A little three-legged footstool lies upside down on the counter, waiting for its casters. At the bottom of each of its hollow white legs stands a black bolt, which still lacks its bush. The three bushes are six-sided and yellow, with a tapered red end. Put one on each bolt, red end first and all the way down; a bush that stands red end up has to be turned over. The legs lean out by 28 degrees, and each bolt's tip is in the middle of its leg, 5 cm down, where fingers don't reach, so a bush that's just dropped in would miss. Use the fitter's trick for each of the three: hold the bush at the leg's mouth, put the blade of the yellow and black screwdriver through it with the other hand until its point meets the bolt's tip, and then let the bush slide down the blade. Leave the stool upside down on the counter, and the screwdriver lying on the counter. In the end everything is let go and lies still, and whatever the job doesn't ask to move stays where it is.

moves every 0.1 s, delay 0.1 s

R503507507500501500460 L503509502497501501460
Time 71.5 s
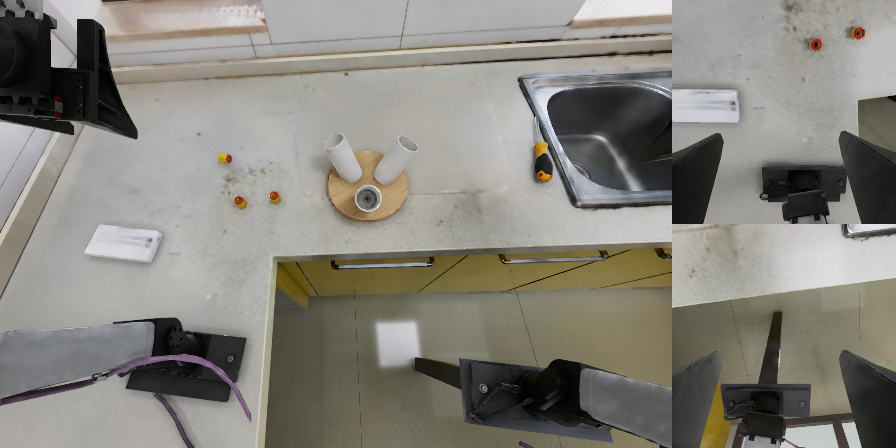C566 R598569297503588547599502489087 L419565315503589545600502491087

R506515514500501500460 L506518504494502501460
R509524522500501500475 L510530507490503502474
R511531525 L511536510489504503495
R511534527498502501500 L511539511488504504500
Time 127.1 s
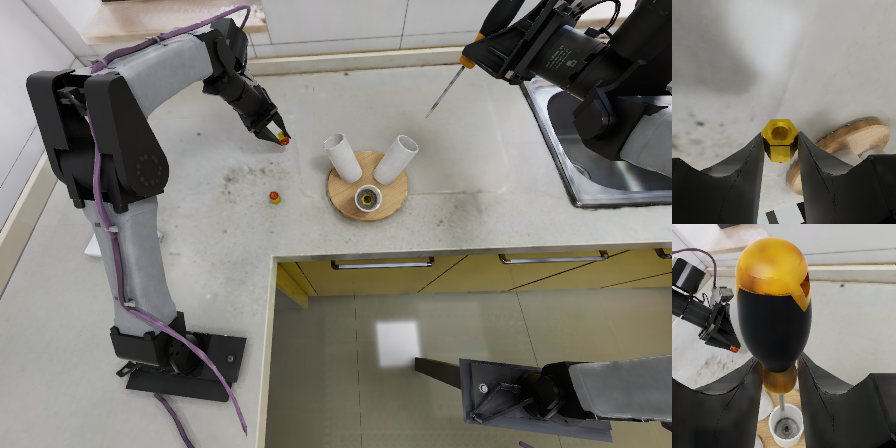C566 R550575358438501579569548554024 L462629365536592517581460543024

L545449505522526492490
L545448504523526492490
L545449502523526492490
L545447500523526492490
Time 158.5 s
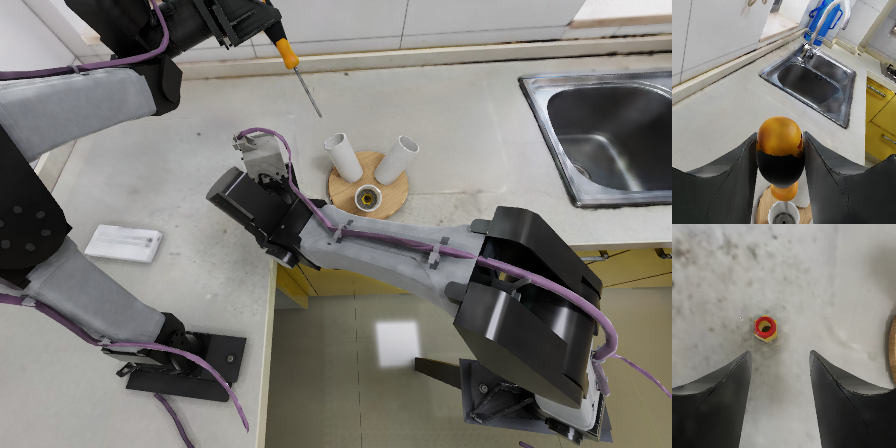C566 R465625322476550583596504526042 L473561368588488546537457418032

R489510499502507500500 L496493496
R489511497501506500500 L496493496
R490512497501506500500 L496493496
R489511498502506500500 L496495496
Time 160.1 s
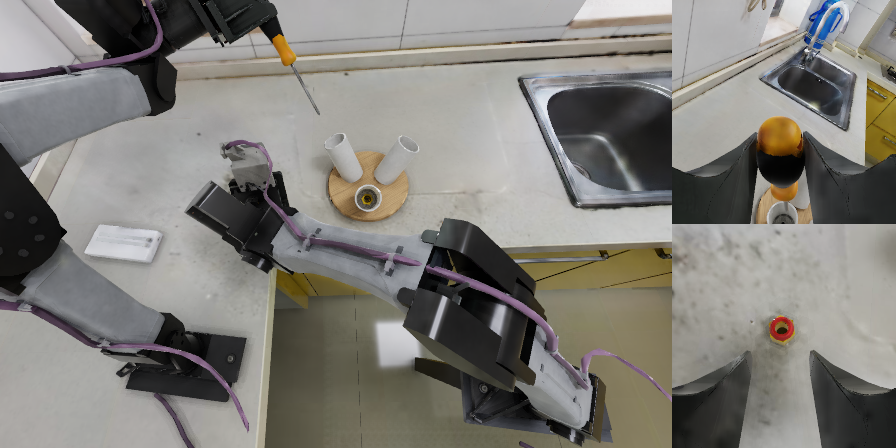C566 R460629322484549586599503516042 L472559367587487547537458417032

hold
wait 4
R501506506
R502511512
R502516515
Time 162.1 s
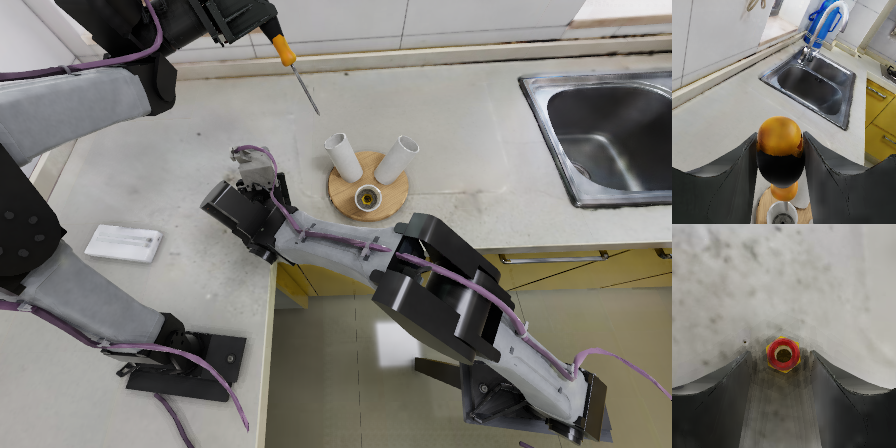C566 R458639328484549586599503516042 L472559367588487546537458417032

R502499506
R502499506
R502499505
R501499503
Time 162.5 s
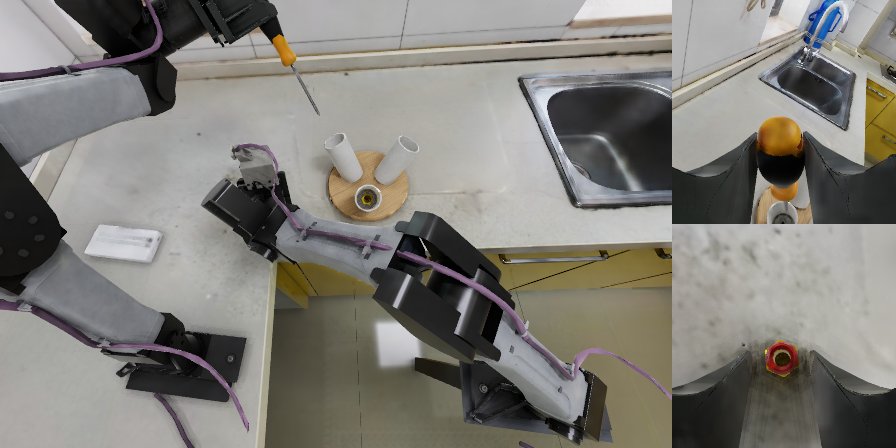C566 R459639329484549586599503517042 L472559367588487546537458417032

hold
hold
hold
R500499500500500500460
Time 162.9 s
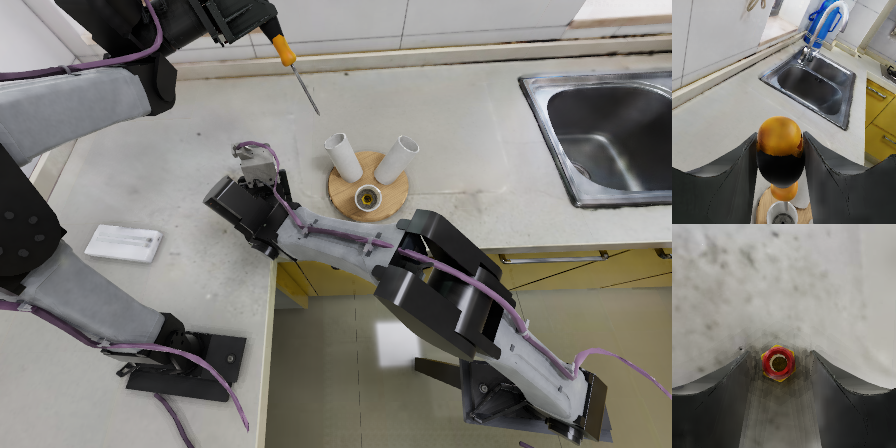C566 R459639330484549586598503517042 L472559367588487546537458417032

R500499500500500500460
R500499500500500500478
R500499500500500500478
R500499500500500500478
R503493501499501500490
R507487501498501500490
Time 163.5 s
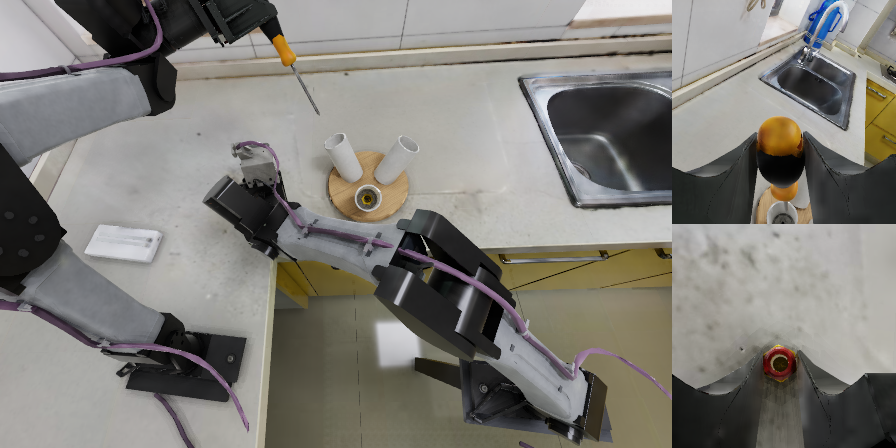C566 R459639330484549586598503517022 L472559367588487546537458417032

R524476505493504502490
R540464508488507504490
R547459508487509506490
R542454507489511510490
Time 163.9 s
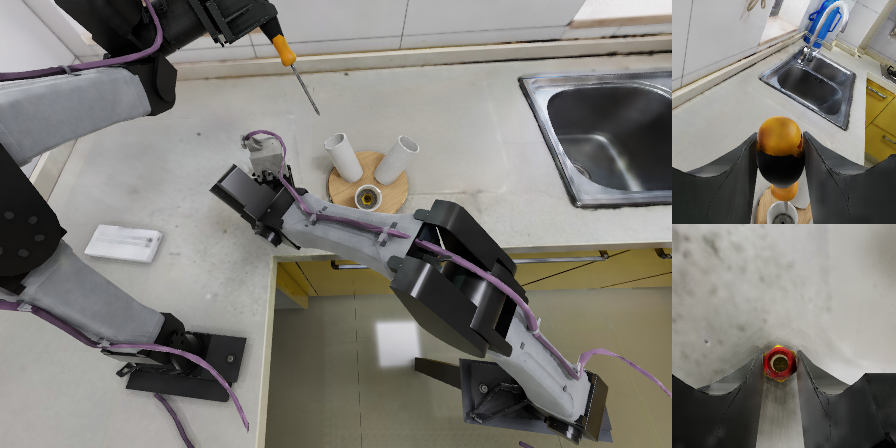C566 R468637330490559580599499514022 L472559367588487546537458417032

R537458499489509511490
R525472495492507509490
R525476490491506508490
R532479486489507506490
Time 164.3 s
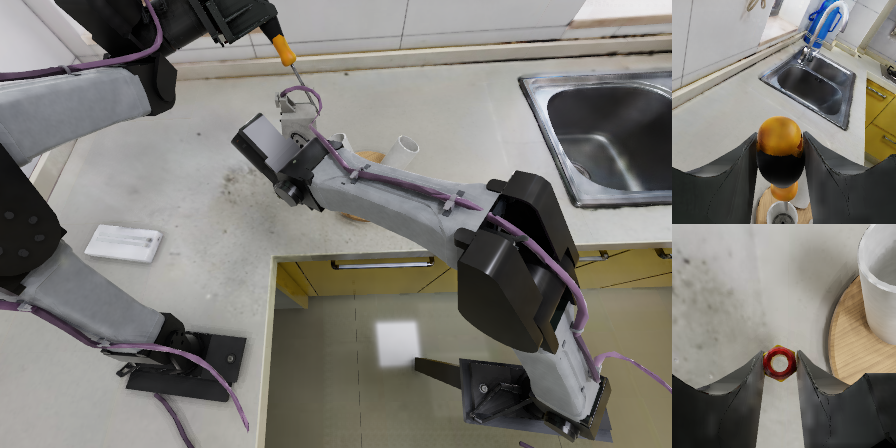C566 R480626333494567574600506503022 L472559367588487546537458417032

R538475484488509507490
R531474491492508507490
R534468491491511509490
R540466487486513509490
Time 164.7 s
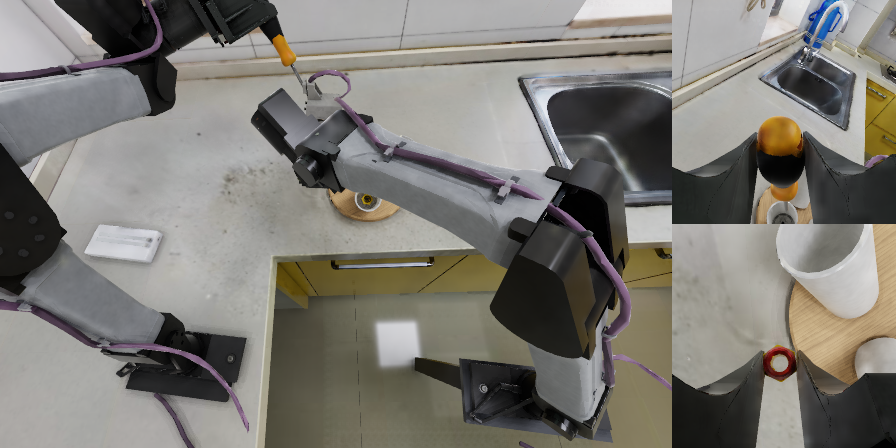C566 R490621330498575566600508495022 L472559367588487546537458417032

R540457488484516512490
R533445497487518516490
R528439497489520518490
R526440491489520518490
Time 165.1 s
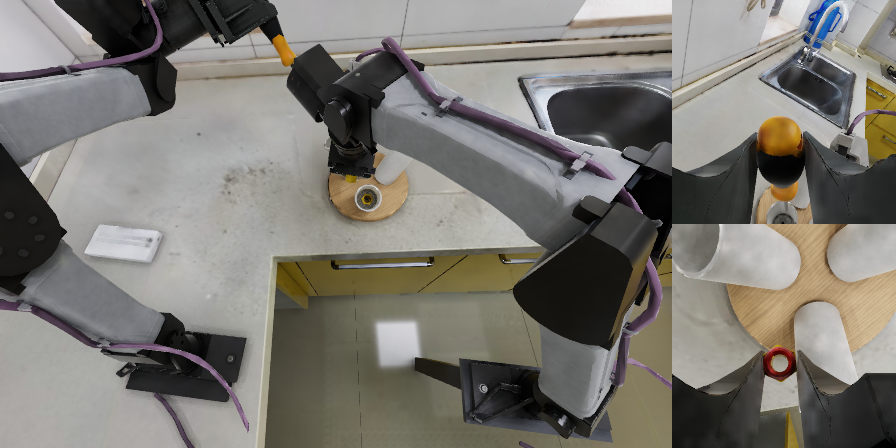C566 R505613326505588548597507477022 L472559367588487546537458417032

R529462491488520517490
R531482494488520516490
R521493494491514511490
R521504492491512509490
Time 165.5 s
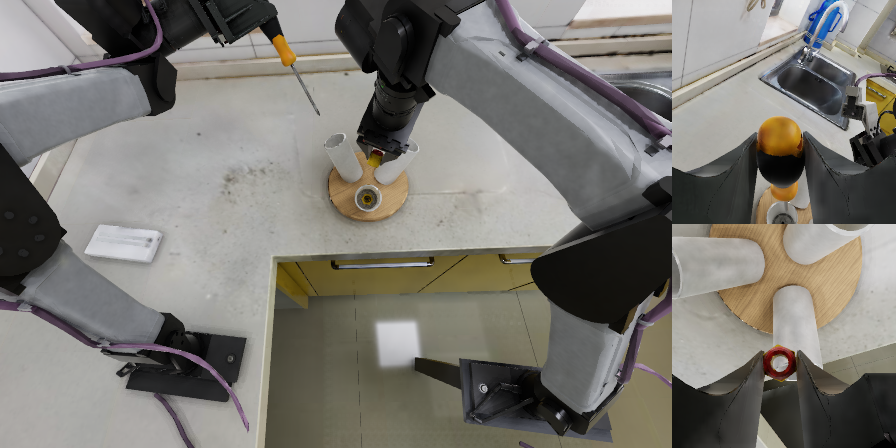C566 R516603327502594535588515455022 L472559367588487546537458417032

R523514489489511507490
R526520489488512508490
R531521490488514508490
R531520487489514508490
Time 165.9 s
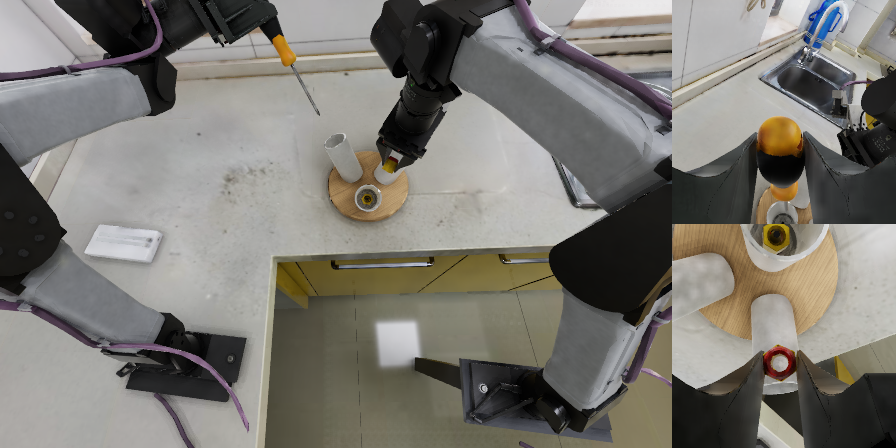C566 R523610326500597523581514443022 L472559367588487546537458417032

R527516485490513508490
R526515482490513509490
R526516480490514510490
R524514480490514509490
